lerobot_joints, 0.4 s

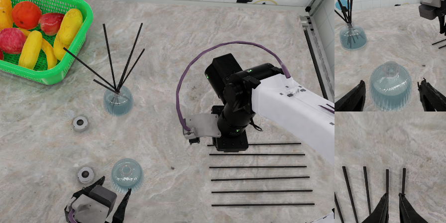R joints 24 96 63 -59 -2 -69, 253 -196 54, -5 0 -100, 100 2 -5, 12. L joints -92 79 13 34 -59 -31, 138 43 92, 85 -45 -27, -46 -89 3, 57. Camera 4 -5 708, 45 -9 -89, -3 -100 9
{"right_j1.pos": 24.2, "right_j2.pos": 96.4, "right_j3.pos": 62.8, "right_j4.pos": -59.2, "right_j5.pos": -1.6, "right_j6.pos": -69.1, "right_grip.pos": 13, "left_j1.pos": -92.3, "left_j2.pos": 79.4, "left_j3.pos": 12.6, "left_j4.pos": 34.2, "left_j5.pos": -59.5, "left_j6.pos": -31.1, "left_grip.pos": 62}

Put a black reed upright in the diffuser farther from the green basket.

{"right_j1.pos": 24.8, "right_j2.pos": 97.3, "right_j3.pos": 61.0, "right_j4.pos": -51.1, "right_j5.pos": -0.2, "right_j6.pos": -68.0, "right_grip.pos": 14, "left_j1.pos": -92.1, "left_j2.pos": 79.7, "left_j3.pos": 12.6, "left_j4.pos": 35.0, "left_j5.pos": -60.8, "left_j6.pos": -28.0, "left_grip.pos": 63}
